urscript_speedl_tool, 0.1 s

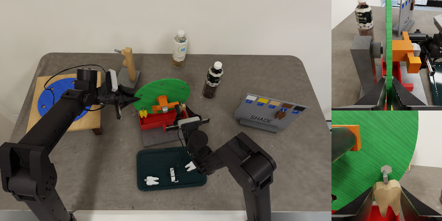R 76 758 443, -23 3 97, 97 -1 23, 32. L -93 665 430, 90 38 21, 23 0 -97, 5. Camera 873, 1 87 50, 100 -1 0

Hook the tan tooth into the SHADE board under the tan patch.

speedl(in_tool([-0.001, 0.095, -0.080, -0.13, -0.05, 0.01]), a=5) # right
rq_move(201) # right
speedl(in_tool([0.000, 0.000, 0.000, 0.00, 0.00, 0.00]), a=5) # left
rq_move(255) # left
